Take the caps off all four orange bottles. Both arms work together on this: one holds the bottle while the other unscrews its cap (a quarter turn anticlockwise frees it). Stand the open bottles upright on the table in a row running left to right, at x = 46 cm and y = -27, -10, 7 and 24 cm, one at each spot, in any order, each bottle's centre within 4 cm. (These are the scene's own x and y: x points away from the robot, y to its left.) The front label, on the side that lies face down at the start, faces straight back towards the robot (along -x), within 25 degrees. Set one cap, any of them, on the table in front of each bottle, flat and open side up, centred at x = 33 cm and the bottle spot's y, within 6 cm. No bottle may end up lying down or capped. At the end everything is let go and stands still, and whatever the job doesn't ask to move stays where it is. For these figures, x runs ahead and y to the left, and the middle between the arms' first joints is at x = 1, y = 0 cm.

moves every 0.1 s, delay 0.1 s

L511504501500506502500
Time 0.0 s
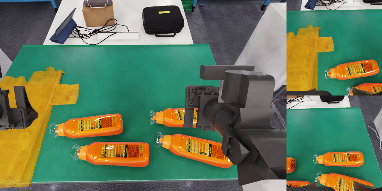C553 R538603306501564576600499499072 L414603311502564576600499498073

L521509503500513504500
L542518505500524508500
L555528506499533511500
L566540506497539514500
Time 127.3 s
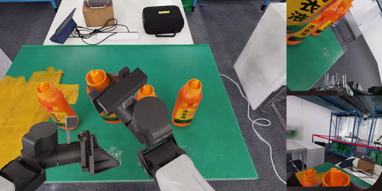C553 R468587322432482571573490568049 L481634290589531533545427449063

R482536530489499501490 L547536542556509506490
R482544527491500501490 L547533545556509505490
R481549524492501502490 L550526550556510503490
R483550517495501502490 L544517549551509500490
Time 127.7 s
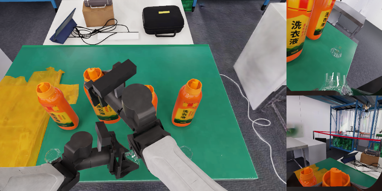C553 R463596330431489572572496569049 L495655297590529532542459419063

R487547514497502503490 L537514542544507499490
R489538507500502504490 L524510529532505498490
R492534502501501504490 L516511519523503497490
R495534499 L510508511516502497490
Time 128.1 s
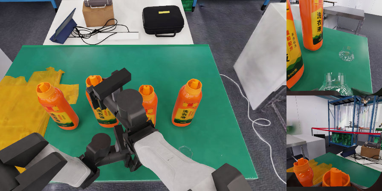C553 R460608335433491573574499568049 L504665306592522533536489407063

R498536497 L508506508512502496490
R499535497 L507503505509502496490
R499533496 L508500505508502496490
R499528496 L507499503506501497490
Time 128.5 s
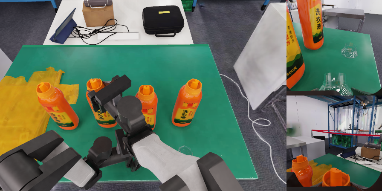C553 R459613336433488573574499567049 L505669307592519534535496407063

R499525495 L505499502505501498490
R499524495 L505499501504501499490
R499524495497500499490 L504499501504501499490
R499526495496500499490 L504499501504501499490
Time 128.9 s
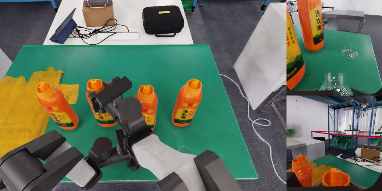C553 R459613336433487573574499567049 L505669308592517534535497406063

R499526495496500499490 L505499501504501499490
R498524496496500499490 L504499501503501499490
R498515498497500499490 L503499501
R499503499
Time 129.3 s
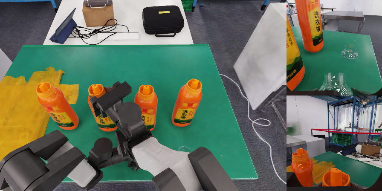C553 R459619335433490574574500567049 L506669308593515534535499406063

hold
R499504499
R499507499
R500507499
